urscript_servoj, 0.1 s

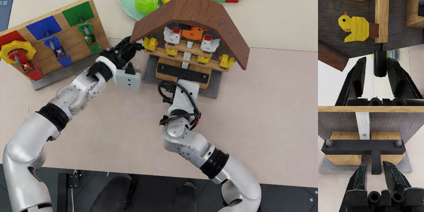R joints -51 -38 47 -8 81 20 -71, 378 -103 68, 85 -15 -51, -16 -99 1, 24. L joints -81 44 -85 34 -5 -7 5, 466 37 126, 79 -57 -22, -25 4 -97, 31. Camera 141 -49 820, 24 2 -97, 7 -100 0
servoj([-0.8958, -0.6674, 0.8243, -0.1372, 1.4175, 0.3459, -1.2443]) # right
rq_move(179) # right
servoj([-1.4214, 0.7633, -1.4811, 0.5874, -0.0819, -0.1174, 0.0902]) # left
rq_move(158) # left

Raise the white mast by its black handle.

servoj([-0.9021, -0.6681, 0.8182, -0.1471, 1.4149, 0.3411, -1.2581]) # right
rq_move(178) # right
servoj([-1.4188, 0.7703, -1.4817, 0.5691, -0.0844, -0.1135, 0.0840]) # left
rq_move(155) # left
